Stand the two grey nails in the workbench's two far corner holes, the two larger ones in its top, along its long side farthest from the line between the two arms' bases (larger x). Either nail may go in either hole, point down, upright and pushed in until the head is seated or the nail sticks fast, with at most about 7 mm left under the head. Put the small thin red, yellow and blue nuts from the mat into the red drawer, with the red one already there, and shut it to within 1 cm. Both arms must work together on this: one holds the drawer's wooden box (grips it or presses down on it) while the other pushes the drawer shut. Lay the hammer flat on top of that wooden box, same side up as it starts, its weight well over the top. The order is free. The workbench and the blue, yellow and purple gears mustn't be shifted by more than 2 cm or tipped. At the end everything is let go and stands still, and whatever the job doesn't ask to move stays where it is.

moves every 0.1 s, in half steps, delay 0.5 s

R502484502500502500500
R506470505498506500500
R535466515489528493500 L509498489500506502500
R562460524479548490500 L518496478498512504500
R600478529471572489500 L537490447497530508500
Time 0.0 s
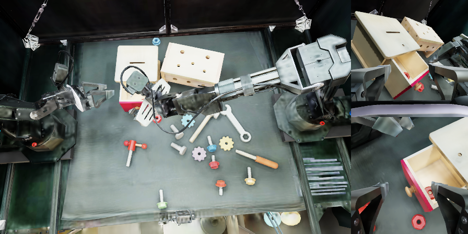C571 R462675321434567532453496412063 L441671332582530548444556561063

R626502531469588487500 L553478422499544510500
R644526529477594484494 L556470391502560518500
R654536528486596483494 L554464368504572522500
R654538524495594484493 L529458354509580529500
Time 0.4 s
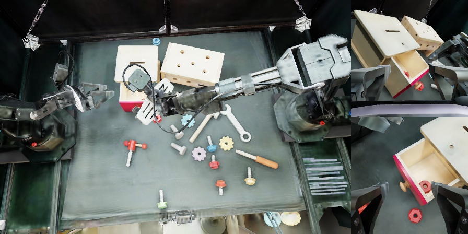C571 R467675324442572536443495418063 L441672331583532547444556561063

R651540518501590486500 L507456352515584535500
R622548511507570489500 L471452373528584543500
R594554505509550491500 L444452390538584548500
R554548499507526493500 L418446434546572546500
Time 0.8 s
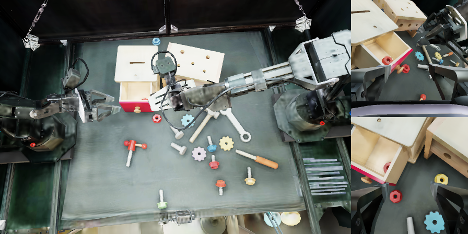C571 R493680331478584549405492470059 L450670313589543516461551577063

R531544495505510494500 L405440467550562545500
R513528493 L411438502547544534500
R507514493 L424442521542530528500
R505506494 L449452526529516517500
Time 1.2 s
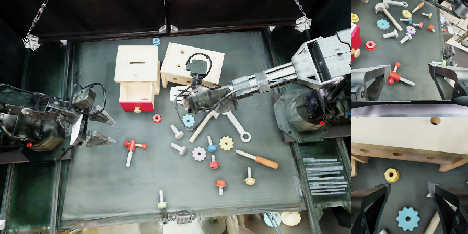C571 R513687334506584553401498515055 L448666291575563482491537593063

R505504494 L468462521519510510500
R503504492 L487472511508504501500
R503504492 L498480504
R503502494 L502484500
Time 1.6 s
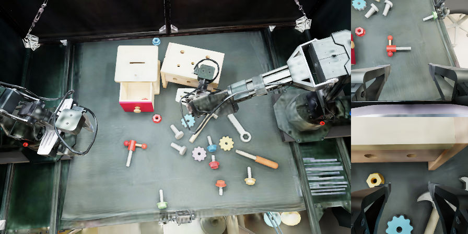C571 R518693335513583554403499525055 L431657286544588482523508597063

R502502498 L502484500
L504484500
L504484500
L502490498
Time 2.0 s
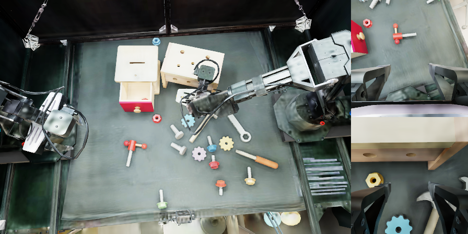C571 R518693334513583554403499524055 L426654288538592488527501596063

L502494500
hold
hold
hold
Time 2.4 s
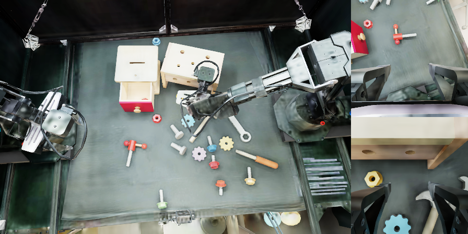C571 R519694334513583555403500523055 L427653288540591488527501596063

hold
R488500505
R475500510
R456498518
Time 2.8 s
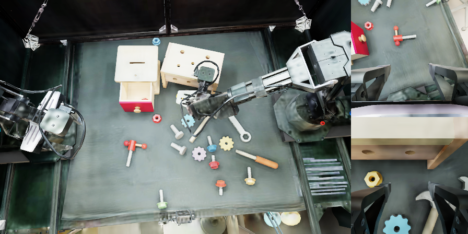C571 R519694334513583555403500523055 L427652288540591488527501596063

R441496527
R437498534
R436498536500502500500
R447500531
R455500528
R466506521
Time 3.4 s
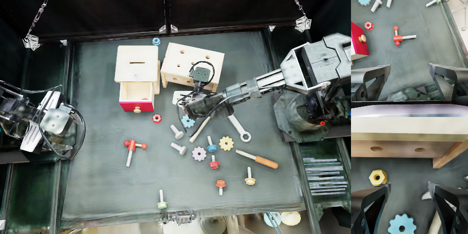C571 R513695335513583555402501522055 L427652288540591488527501596063

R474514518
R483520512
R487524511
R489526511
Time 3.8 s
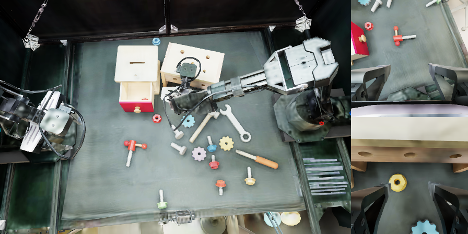C571 R505696339515582555403502522055 L427652288540591488527501596063

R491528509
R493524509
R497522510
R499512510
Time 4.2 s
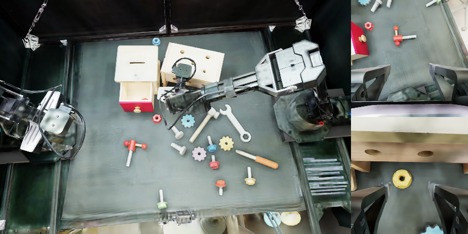C571 R503700340515582555403503522055 L427652288540591488527501596063

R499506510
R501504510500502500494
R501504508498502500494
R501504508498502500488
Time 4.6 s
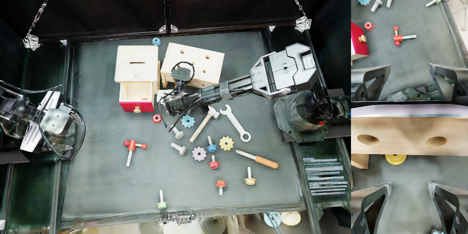C571 R502706340514582555402502522055 L427652288540591488527501596063

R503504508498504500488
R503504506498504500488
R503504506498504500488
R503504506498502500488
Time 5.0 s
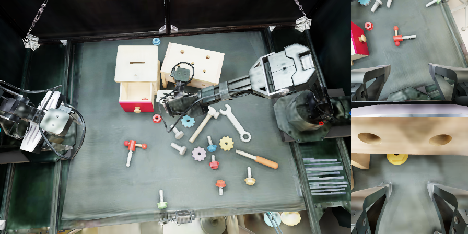C571 R501706341513582555402501522051 L427652288540591488527501596063

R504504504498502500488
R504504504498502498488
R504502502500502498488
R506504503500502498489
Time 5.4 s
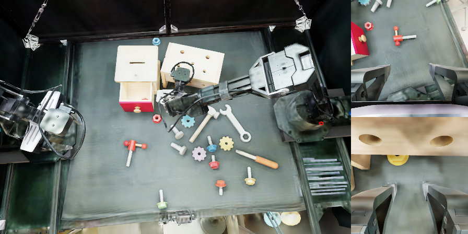C571 R501706341513582555402500522035 L427652288540591488527501596063

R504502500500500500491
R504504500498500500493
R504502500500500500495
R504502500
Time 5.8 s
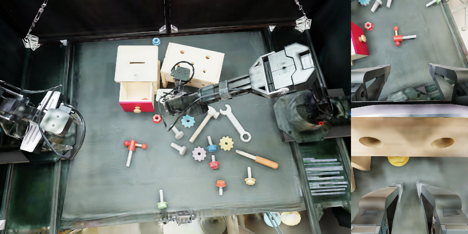C571 R501706341513583555403500523016 L427652288540591488527501596063

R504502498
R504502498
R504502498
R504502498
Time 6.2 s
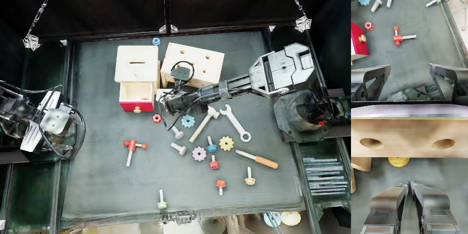C571 R501706342513583555403500522000 L427652288540591488527501596063

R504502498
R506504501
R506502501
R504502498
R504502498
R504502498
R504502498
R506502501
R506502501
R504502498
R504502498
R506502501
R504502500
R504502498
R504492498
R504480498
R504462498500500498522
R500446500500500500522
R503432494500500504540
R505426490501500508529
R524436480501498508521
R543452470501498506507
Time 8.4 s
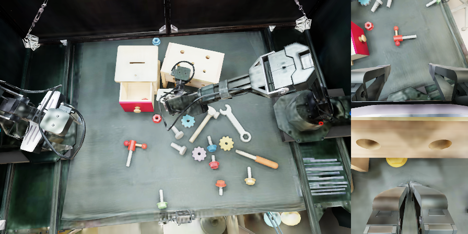C571 R502706342515582555403502523004 L427652288540591488527501596063

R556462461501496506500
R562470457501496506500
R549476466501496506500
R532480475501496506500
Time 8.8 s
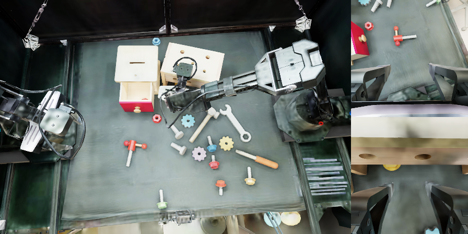C571 R506698341517583554403504525051 L427652288540591488527501596063

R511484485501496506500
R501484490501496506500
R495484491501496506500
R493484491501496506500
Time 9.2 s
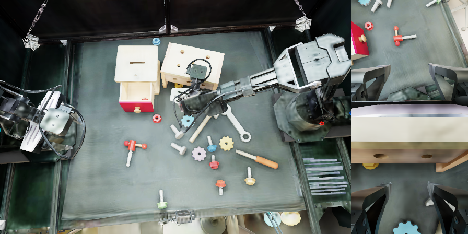C571 R517696336517582554403504525053 L427652288540591488527501596063

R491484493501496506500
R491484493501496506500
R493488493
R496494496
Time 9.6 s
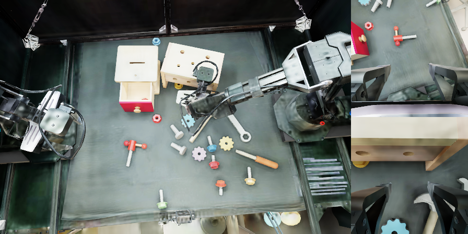C571 R520695335517582554403504524053 L427652288540591488527501596063

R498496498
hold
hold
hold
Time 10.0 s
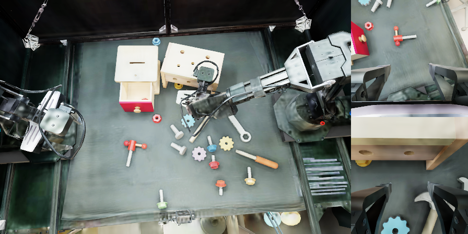C571 R519694334514583555403501523053 L427652288540591488527501596063

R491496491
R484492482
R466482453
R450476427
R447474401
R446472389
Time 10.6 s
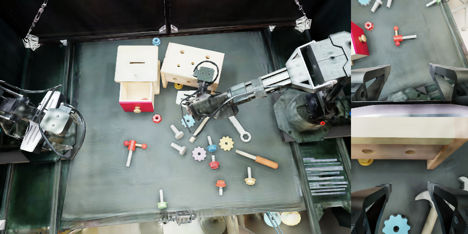C571 R519693334514582555403501523053 L427652288540591488527501596063

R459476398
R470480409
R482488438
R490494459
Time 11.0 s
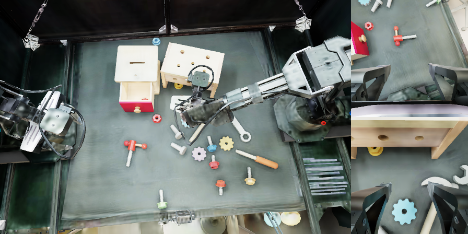C571 R511688323513582555403500523053 L427652288540591488527501596063

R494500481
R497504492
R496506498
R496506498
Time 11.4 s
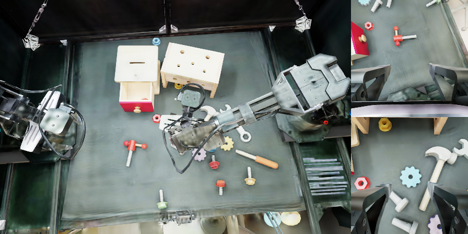C571 R506684308513582555402500522053 L427652288540591488527501596063

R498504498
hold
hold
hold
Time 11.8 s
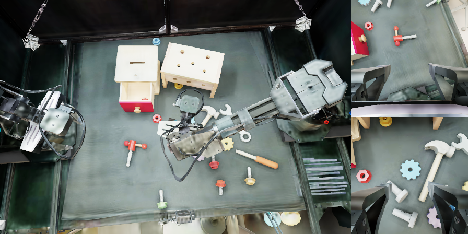C571 R505683305513582555403500522053 L427652288540591488527501596063

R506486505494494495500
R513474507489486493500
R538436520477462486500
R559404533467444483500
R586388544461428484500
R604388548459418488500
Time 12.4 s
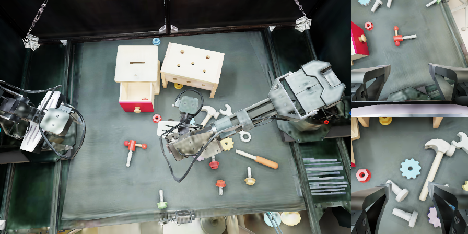C571 R505684304514583555402502521053 L427652288540591488527501596063

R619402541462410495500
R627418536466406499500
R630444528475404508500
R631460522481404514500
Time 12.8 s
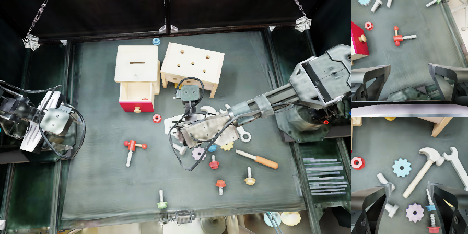C571 R514670307507590543402514486053 L427652288540591488527501596063

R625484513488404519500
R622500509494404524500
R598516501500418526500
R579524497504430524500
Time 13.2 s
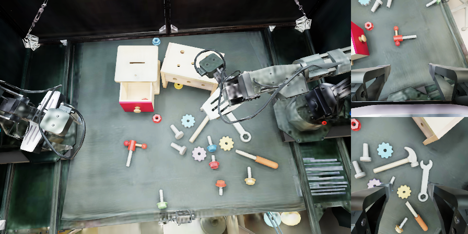C571 R533654312491597523424509435053 L427652288540591488527501596063

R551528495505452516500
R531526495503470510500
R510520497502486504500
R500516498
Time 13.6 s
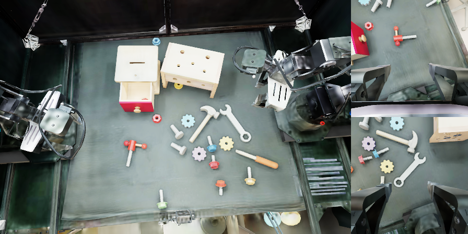C571 R557648315466594503484497401053 L427652288540591488527501596063

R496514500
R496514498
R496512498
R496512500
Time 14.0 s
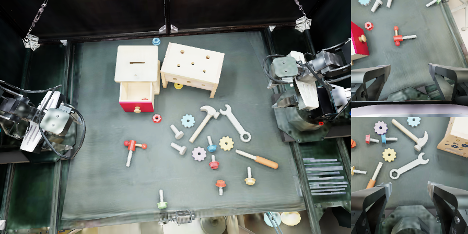C571 R565650314457590497508501400053 L427652288540591488527501596063

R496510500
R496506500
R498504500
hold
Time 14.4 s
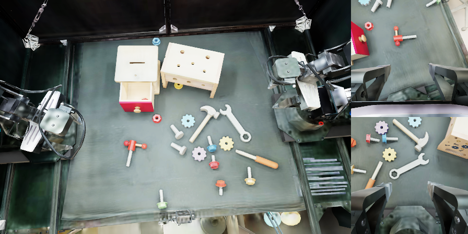C571 R565651314456590497508501400053 L427652288540591488527501596063

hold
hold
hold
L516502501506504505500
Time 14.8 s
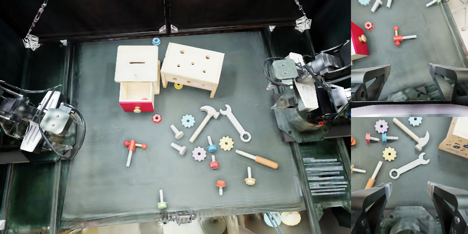C571 R564652314458590497509500400053 L427652288540591488527501596063

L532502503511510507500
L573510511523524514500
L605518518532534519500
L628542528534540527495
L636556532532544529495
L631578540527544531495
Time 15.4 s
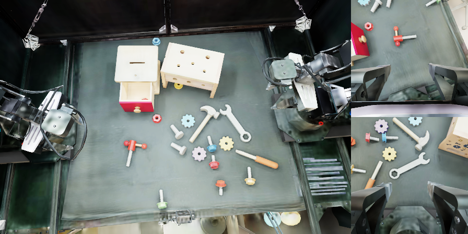C571 R564652314458591497509500400053 L429652288538592489530499595063

L624590545523546532500
L610604548519544532500
L600612551515542532500
L576602547510534527500
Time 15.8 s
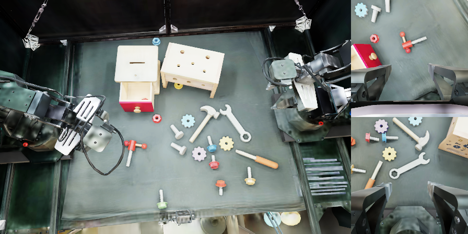C571 R564652314458591497509500400053 L450659292521598501555487583059

L557588541506528523500
L535558529503520514500
L522534520501512508500
L513510511
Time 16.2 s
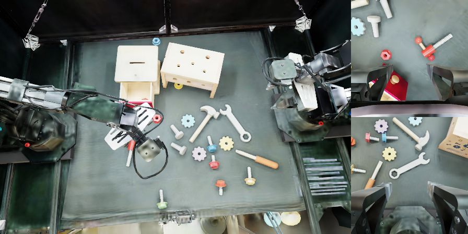C571 R564652314458591497509500400053 L471678300502599510579492561057

L508494505
L504486502
L502486500
L500486502
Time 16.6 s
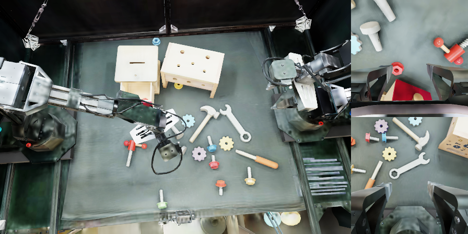C571 R564652314458591497509500400053 L479693305491599513587502549057

L500486502
L500486502
L500486502
L502488500
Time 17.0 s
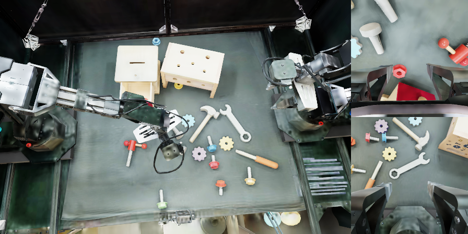C571 R564652314458591497509500400053 L479694306490599513587502548057

L500490500
L500496500
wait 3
L499500514
L498502526
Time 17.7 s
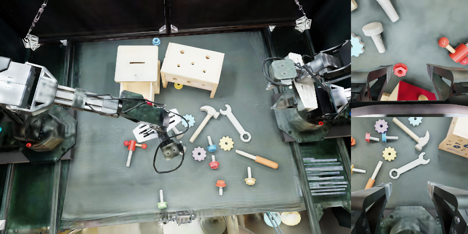C571 R564652314458591497509500400053 L480693306492599513587501549057

L496506546500500500495
L493508560500500500495
L491512555
L492512543
L493522528
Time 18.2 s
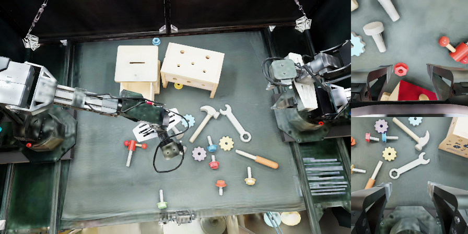C571 R564652314458591497509500400053 L480692307492599513588501548057

L494528518
L495538508
L496546502
L494552499
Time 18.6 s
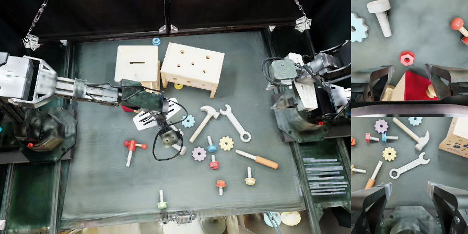C571 R564652314458591497509500400053 L479693317492599514588501548053

L492554497
L492550499
L492546499
L492536499
